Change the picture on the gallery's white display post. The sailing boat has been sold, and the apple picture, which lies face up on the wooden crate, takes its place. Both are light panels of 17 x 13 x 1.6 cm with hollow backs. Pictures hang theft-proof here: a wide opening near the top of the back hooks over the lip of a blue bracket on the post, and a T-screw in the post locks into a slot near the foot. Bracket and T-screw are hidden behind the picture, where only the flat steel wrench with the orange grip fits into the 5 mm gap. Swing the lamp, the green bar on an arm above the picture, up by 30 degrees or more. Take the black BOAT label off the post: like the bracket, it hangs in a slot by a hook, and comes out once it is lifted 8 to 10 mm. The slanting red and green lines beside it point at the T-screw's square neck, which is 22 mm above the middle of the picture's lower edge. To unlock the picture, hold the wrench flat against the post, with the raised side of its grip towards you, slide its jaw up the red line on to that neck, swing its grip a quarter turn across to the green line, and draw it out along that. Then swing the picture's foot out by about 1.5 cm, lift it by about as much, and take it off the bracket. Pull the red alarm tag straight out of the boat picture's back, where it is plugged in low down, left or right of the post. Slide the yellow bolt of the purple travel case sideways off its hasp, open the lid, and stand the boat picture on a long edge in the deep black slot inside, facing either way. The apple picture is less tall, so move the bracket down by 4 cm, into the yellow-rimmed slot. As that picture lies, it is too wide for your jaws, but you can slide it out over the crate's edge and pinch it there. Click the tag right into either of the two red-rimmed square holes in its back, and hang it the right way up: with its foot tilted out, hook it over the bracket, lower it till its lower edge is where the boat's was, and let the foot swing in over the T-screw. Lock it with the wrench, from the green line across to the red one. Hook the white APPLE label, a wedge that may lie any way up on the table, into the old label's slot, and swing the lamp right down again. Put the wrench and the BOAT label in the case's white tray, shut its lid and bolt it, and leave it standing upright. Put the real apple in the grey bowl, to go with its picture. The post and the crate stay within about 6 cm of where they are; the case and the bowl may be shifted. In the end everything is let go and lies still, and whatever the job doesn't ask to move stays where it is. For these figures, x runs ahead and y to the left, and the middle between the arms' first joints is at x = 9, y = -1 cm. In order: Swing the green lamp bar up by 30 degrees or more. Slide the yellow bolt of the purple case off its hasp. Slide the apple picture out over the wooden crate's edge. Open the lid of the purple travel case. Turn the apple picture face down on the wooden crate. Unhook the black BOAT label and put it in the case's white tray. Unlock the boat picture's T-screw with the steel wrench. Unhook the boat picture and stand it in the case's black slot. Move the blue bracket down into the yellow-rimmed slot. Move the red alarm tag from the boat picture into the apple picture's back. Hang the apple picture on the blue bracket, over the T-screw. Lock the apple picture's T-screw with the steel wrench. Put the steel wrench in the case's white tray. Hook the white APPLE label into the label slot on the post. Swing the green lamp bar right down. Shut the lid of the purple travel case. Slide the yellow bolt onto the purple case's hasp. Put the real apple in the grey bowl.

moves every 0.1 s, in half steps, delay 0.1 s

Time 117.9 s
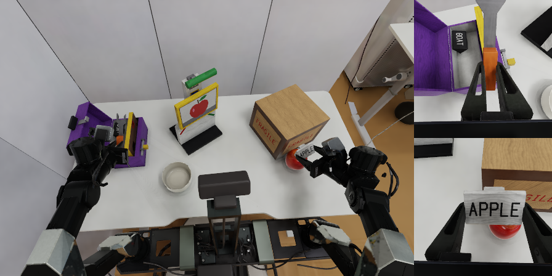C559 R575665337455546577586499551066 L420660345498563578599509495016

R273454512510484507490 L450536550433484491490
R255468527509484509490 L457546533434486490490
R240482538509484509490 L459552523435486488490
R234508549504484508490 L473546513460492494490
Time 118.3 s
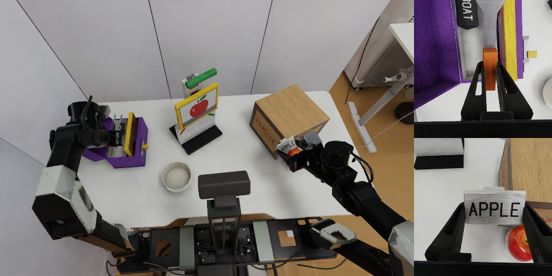C559 R556661342455543578586498551066 L412670350499592540600501502016

R240534555501484506490 L485538511485496497490
R264562558497484500490 L493516500
R307578561495488494490 L494502498
R342578567493492493490 L496496499
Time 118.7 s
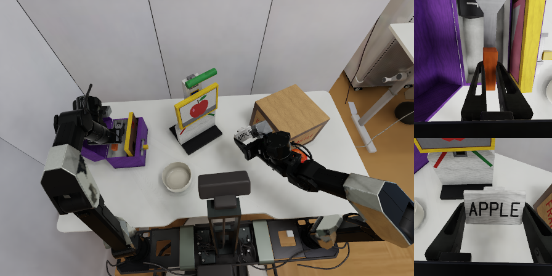C559 R519664353448538577583500556066 L411675352499595533600500504016

R365570568495496494490 L497496500
R381562567496500495490 L498496499
R387556565
R422546550
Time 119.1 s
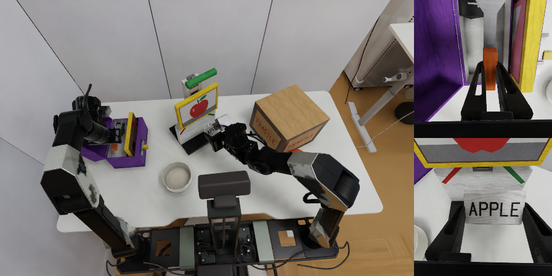C559 R496672365448540576582500557066 L410675352499594533600500504016

R457534540
R484516523
R495500514
R501496508
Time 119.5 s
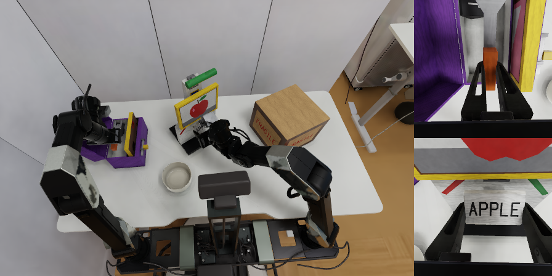C559 R490677370448542575582499557066 L410675352499594533600500504016

R501494506
R501494506
R502494504
R502494504
R502496501
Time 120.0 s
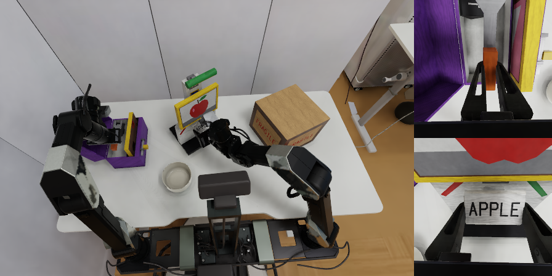C559 R491677370448542575582499557066 L410675352499594533600500504016

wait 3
R500496507501498498490 L502522511
R498492513 L504542522
R496496517 L505552521
R492506514 L502548514
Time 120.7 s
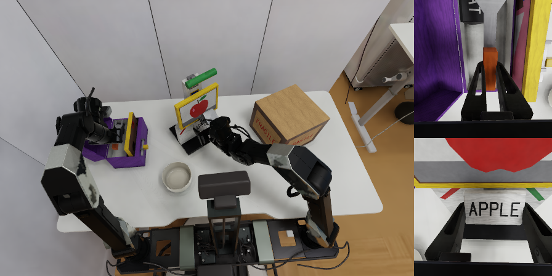C559 R490675372448541575582499558066 L410680355498594535600500505016

R493510510 L504530508
R493510510 L504522505
R493506513 L504520505
R490506515 L503516502
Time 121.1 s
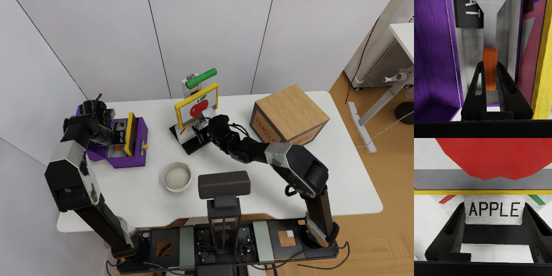C559 R489675374448541575582499558066 L410685356499594534600500505016

R490506515 L502514501
R493506510 L502508501
R497504505 L503504500
R499510502 L503502500
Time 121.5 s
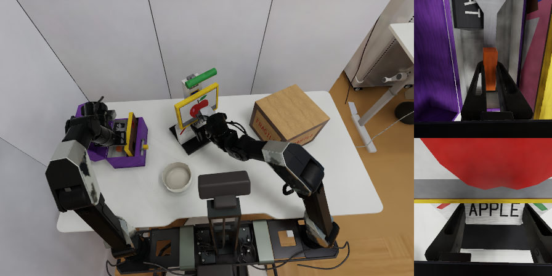C559 R488676375448541575582499558066 L410686356499594534600500505016

R499514502
R502518501
R502522501
R500524500
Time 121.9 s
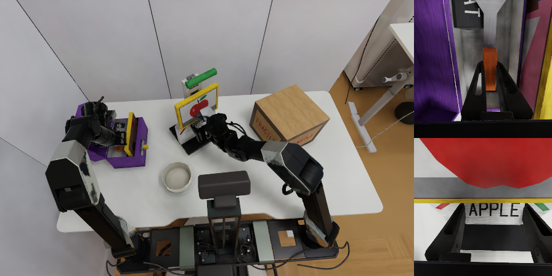C559 R488677376448541575582499558066 L410686356499594534600500505016

R500520500
R501516498
R501512498
R501512498
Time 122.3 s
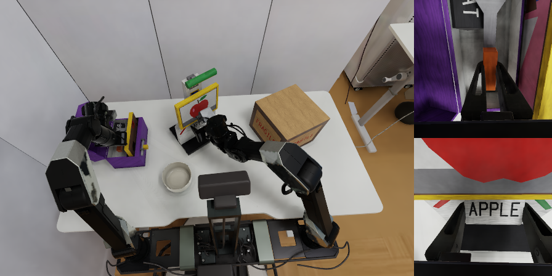C559 R488678376448540575582499558066 L410686356499594534600500504016

R501512498
R501512498
R500510500
R500510500
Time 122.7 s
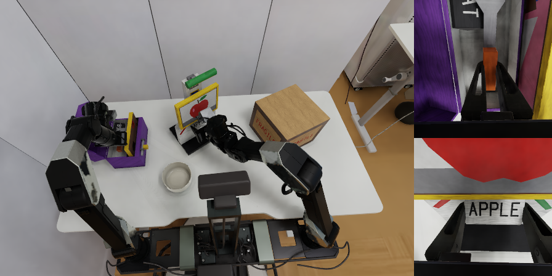C559 R488678376448540575582499558066 L411686356499594534600500504016

R500508500
R500508500
R500508500
R500508500
R500508500
R500508500498502499515 L500500500502500501514
R500506500498502499515 L500500500502500501511
R500506500498500499513 L498500499500500500508
R498488499
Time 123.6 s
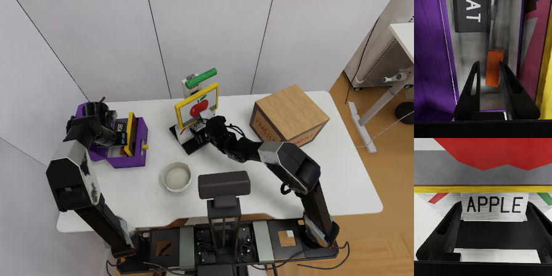C559 R488683376449544574582498557079 L411687356499594534600500504025

R498480499
R500482500
R500486500
R500490500
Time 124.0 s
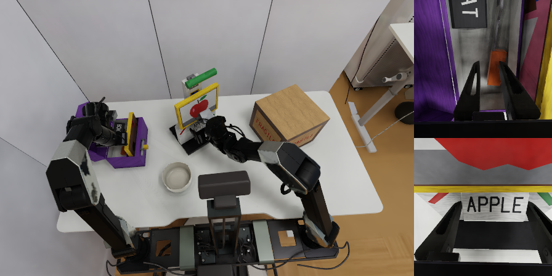C559 R488681376449542575582498557080 L411687356499594534600500504025

R498496499
hold
hold
R515482476 L500470490
R529466452 L501440478
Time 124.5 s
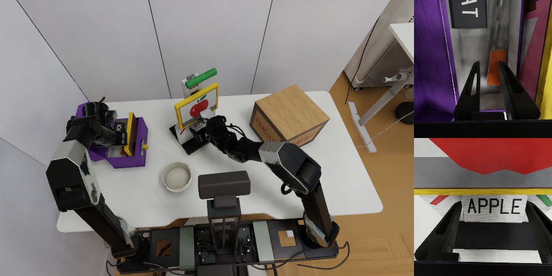C559 R489680375449542575582498557080 L411686355499595533600499504025

R536428442505500503460 L497418473
R537396445508498506460 L495416472507500500500
R535368454513498509460 L480404459517496497500
R533354460513500512477 L468392445526492494500
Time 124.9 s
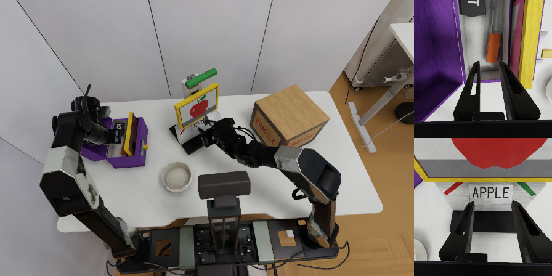C559 R496667366448540576582498557035 L410670349500593536600498504025

R527348465517500514489 L444386445539484493500
R525346469520498517500 L428390453549480490500
R515348479525498520500 L406428484558474487500
R508348486530498524500 L391462511564470487500
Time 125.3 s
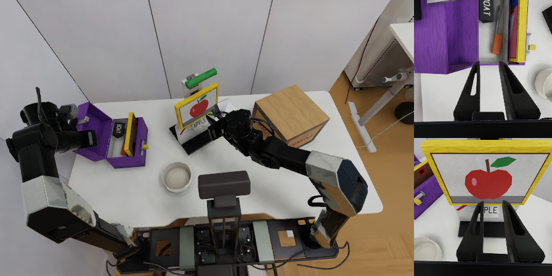C559 R500640361445525580582498557025 L398649342502576565599488511025

R490354497537498527500 L389502529559472486500
R475362507542498530500 L390518540558474485500
R465380522541498529500 L430528536534484490500
R457400533537500527500 L466532530513492495500
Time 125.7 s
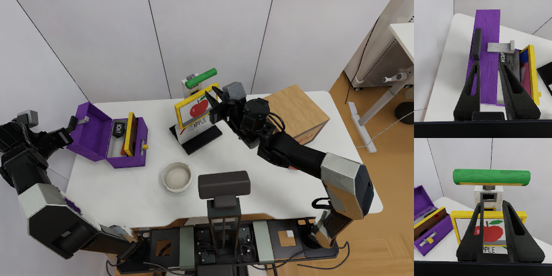C559 R498610362443491581582499558025 L380649350495547588594473519025

R451448551520500514500 L492522519
R449488564 L500512507
R468534541 L502504501
R489562512500502497500
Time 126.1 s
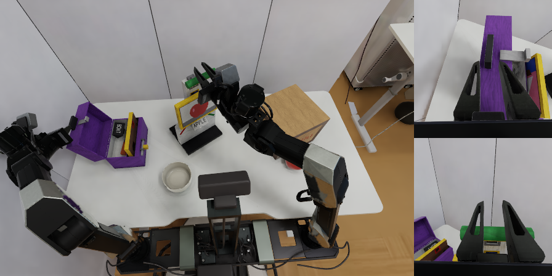C559 R491602369444478579582499558025 L378651352495546589594472520025

R501576491
R513566482
R510564485
R505566493
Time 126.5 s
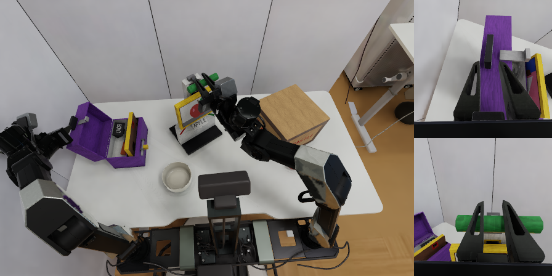C559 R492613367444477579582500558025 L378652352495546589594472520025

R498556499
R496548502
R495532504
R495522504
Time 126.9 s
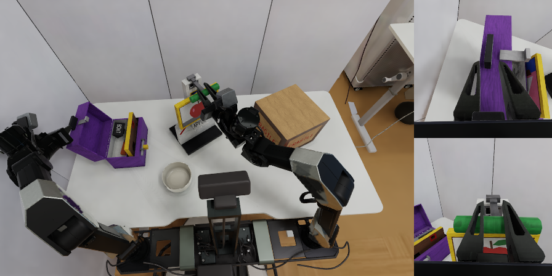C559 R493620367444478580582499557025 L378652352495546589594472520025

R495514504
R496512502
R496512502
R496512502
R496512502
R496510502
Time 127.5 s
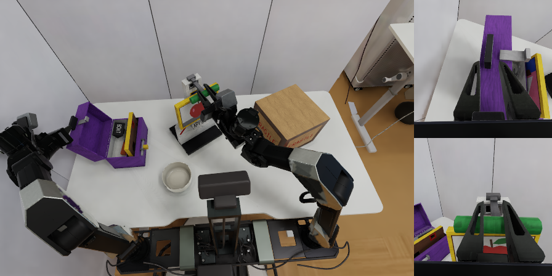C559 R493620367444477580582499557025 L378652352495546589594472520025

R496510502
R496510502
R496510502
R496508502
R496508502
R496508502
R517498476 L501510516
R537488448 L501520530
R574504435487504493540 L502528538
R601514437477508494540 L503532541
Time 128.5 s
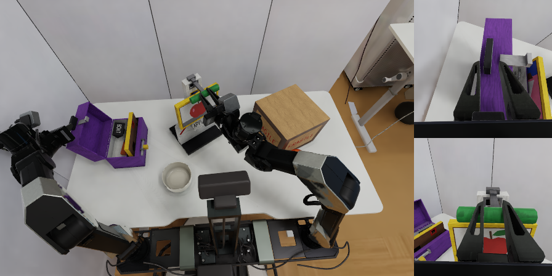C559 R497624361444485582583497556037 L378654357494545589594472520025

R627512446475512497540 L529506528497502525500
R640494448477516501540 L554480514497502549500
R645494451477518501528 L583462505498510558500
R643500452477516501513 L594466506497516556500
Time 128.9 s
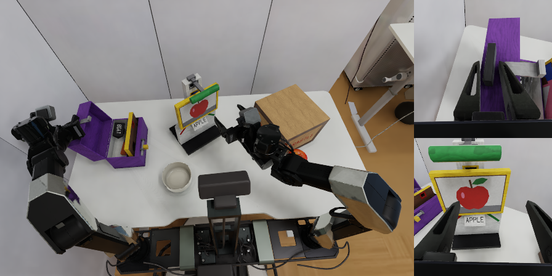C559 R518637353452512587588500548095 L385653361481545588598500521025

R637506453477516501500 L593482507495518555500
R633514455478516499500 L596490507494520553500
R626522457480516500500 L596504507492520553500
R624532461480516500500 L593512507489518553500
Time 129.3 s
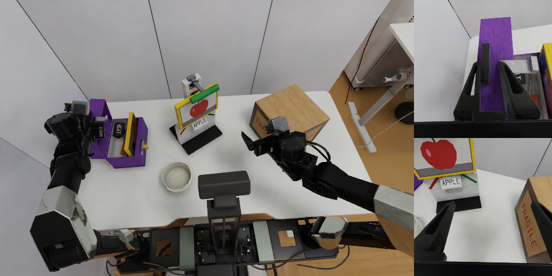C559 R541648346462534586592502539096 L400650362472540588591540511025

R617542463481516499500 L593524507487518552500
R615548467483518500500 L592534509484518553500
R611554469484518498500 L586544507483516554500
R611556469484518498500 L580552508482514553500
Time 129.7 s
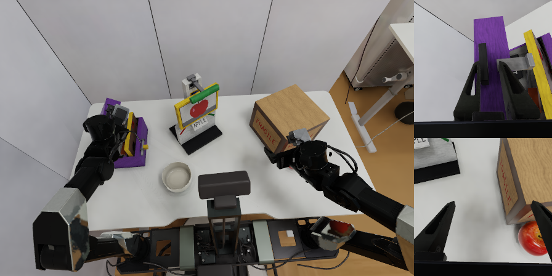C559 R561664339472553580595502532096 L416654363464535587569572499025

R610558470483520496500 L573562508480512552500
R613560473483522496500 L567568506479512554500
R608564476483522496500 L558576505479510554500
R610568480485526494500 L549580503480506555500
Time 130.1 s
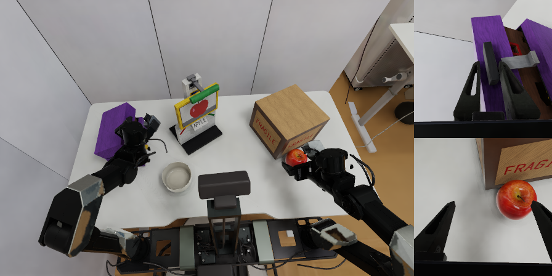C559 R579680332480568570597501526096 L427665364457531585537592485025

R574544499493522495500 L535564503484504543500
R539522518503518500500 L523550502487504528500
R511500523507506500500 L514532500493502520500
R503492512507502500500 L512524501496500517500
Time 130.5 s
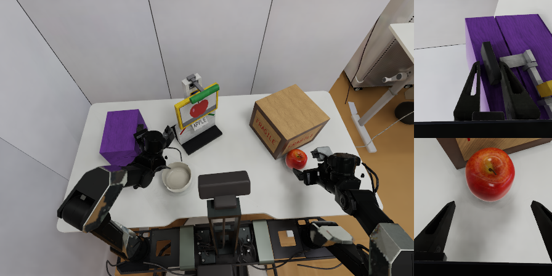C559 R588689332488573567598500518096 L432675364451527583514596477025

R503484510509502501500 L507516500497500510500
R500482510510502500500 L503510502
R502480511510502500500
R500480510509500501500
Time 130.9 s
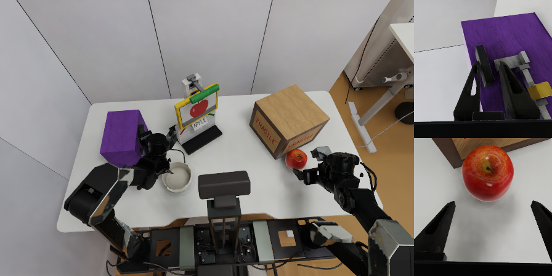C559 R588689332489573567599500517096 L433677364450525583509597476025

R500484507509500501500
R502488504507502500500
R500492503
hold
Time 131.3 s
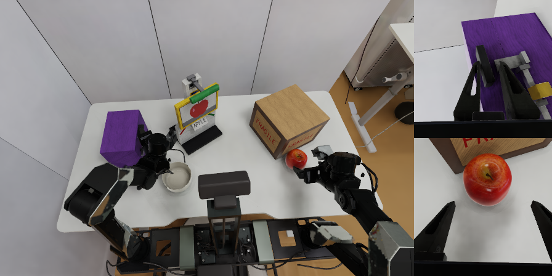C559 R588687333488571570599500517096 L433677364450525583509597476025

hold
hold
L512486477501500496500
L524472453500500490500
L522472462500504493500
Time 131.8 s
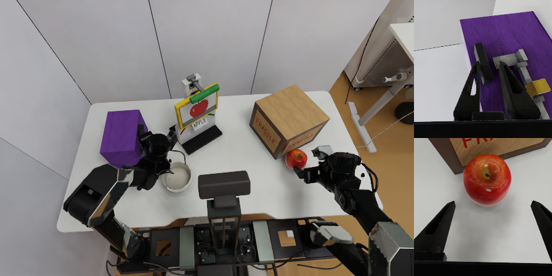C559 R588687333488571570599500517096 L435677360449528582512596474025

L522472459497508493507
L523480443490510490507
L528476429485514490500
L519474457495510494500
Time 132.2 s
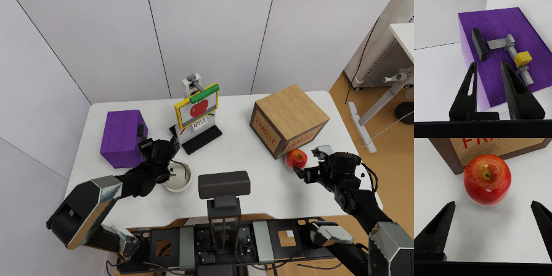C559 R588687333488571570599500517096 L439673350456536582516593468032

L513508475495508497500
L510536483495506497500
L508546479492506497500
L508540481494504498500
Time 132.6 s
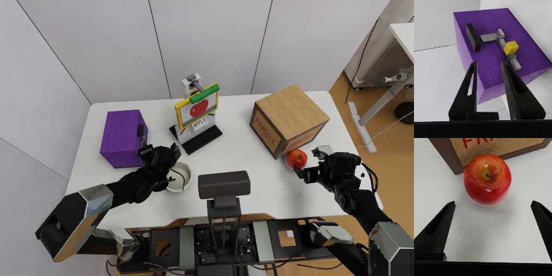C559 R588687333488571570599500517096 L440676345460539583517592465032

L508532486494504498500
L505526489496504499500
L504518491
L501514498
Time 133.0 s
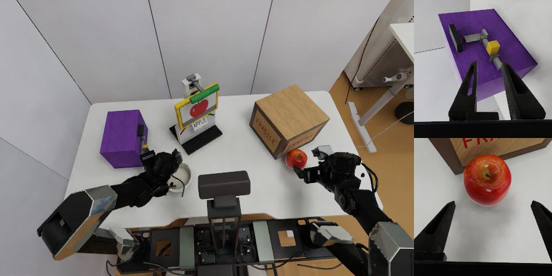C559 R588687333488571570599500517096 L441681343462541583517591462032

L498512506
L493512510
L490512510
L490510507
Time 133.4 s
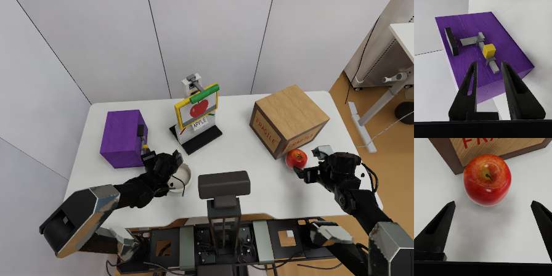C559 R588687333488571570599500517096 L441683345463541583517591462032

L493506503
L497504500
hold
hold
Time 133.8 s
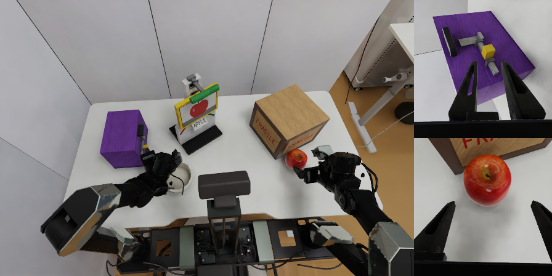C559 R588687333488571570599500517096 L441684345462542583517591462032

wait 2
R490516515 L491508516497498500500
R478530531 L482516532
R477548535496496499500 L477520540
R482556536493494500500 L475522539
R490558535491498499500 L480518528
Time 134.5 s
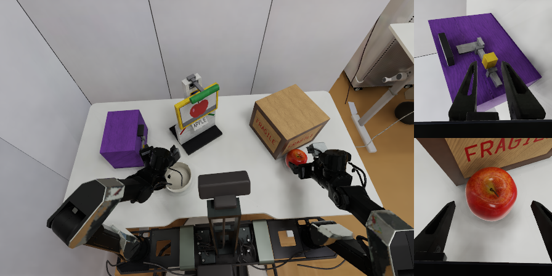C559 R585691340488568573599499517096 L437687352463542583517591461032

R492556531491500499500 L486514517
R495544521491500499500 L494506508
R497534510493500500500 L498502503
R499520504
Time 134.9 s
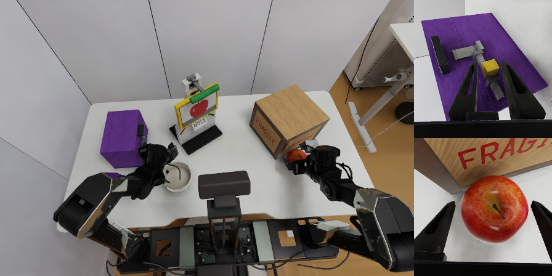C559 R584698345488569571599499517096 L436688354462542582517591461032

R500514500
R500508497 L500500500500500500468
R500506497 L500500500500500500468
R500506497 L500500500500500500480
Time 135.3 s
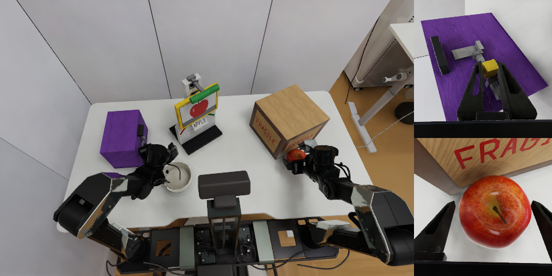C559 R584699346488570571599500517096 L436688354462543582517591461021

R500506497 L500500500500500500481
R500504497 L500500500500500500481
R500502500498500499460
R500502500500500500460
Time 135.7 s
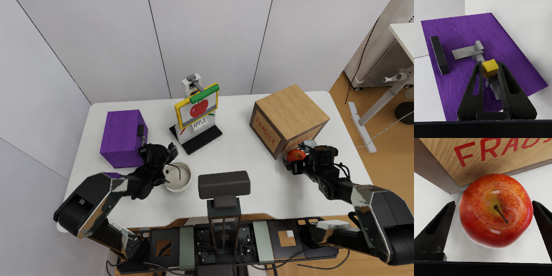C559 R584699345488570570599500517084 L436688354462543582517591461021

R500500500500498500460
R500500500500500500460
R502500501500500500460
R502500501500500500460
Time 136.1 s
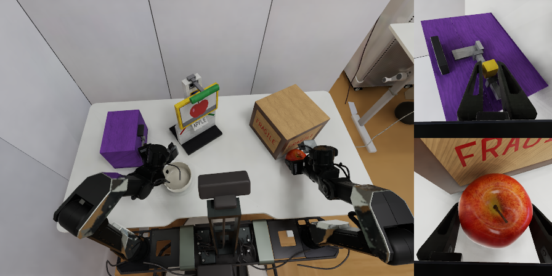C559 R584699345488570570599500517077 L436688354462543582517591461021

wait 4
L500498507
L500498517
R504472481 L498498523
R507444463 L498498523
R491424444506486502490 L499498522
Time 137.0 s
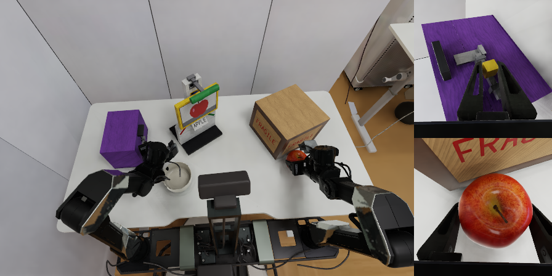C559 R585698341489574566599500516077 L435688357462543582517590461021

R471414440514474505490 L499498522
R441430428514456505490 L498498513
R417444424514440508490 L500498507
R392454435513430509490
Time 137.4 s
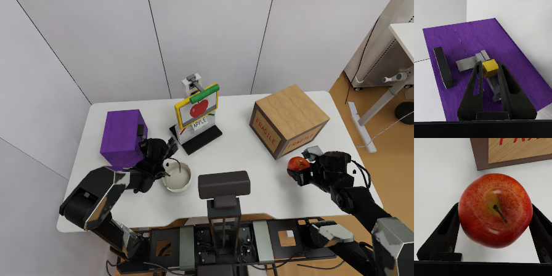C559 R575687328468571562590503543076 L435688360461543582517590461021

R383460451511430508490
R368464467510428507490
R363470476507428507490
R361476482505428506490
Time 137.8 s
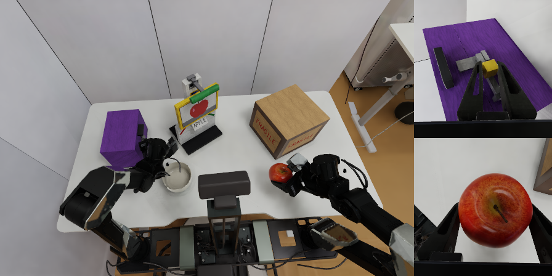C559 R552680321440565546563503578076 L435688360461543582517590461021

R363480486502432504490
R365484490500434503490
R367486491500434503490
R367488491500434503490
